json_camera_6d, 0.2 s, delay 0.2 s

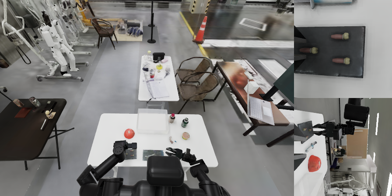R 175 455 1101, -95 -27 17, 31 -70 64, 23. L -215 514 1191, -2 67 74, 11 74 -66, 22. Camera 1263, 2 -68 -74
{"right": {"position": [0.175, 0.455, 1.101], "rotation": [0.049, -0.663, -0.747, 0.314, -0.700, 0.642], "gripper": 0.023}, "left": {"position": [-0.215, 0.514, 1.191], "rotation": [0.994, -0.068, 0.085, 0.108, 0.741, -0.663], "gripper": 0.022}}

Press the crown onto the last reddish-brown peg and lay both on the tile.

{"right": {"position": [0.175, 0.455, 1.101], "rotation": [0.050, -0.663, -0.747, 0.313, -0.700, 0.642], "gripper": 0.024}, "left": {"position": [-0.214, 0.524, 1.198], "rotation": [0.994, -0.070, 0.085, 0.109, 0.739, -0.665], "gripper": 0.020}}
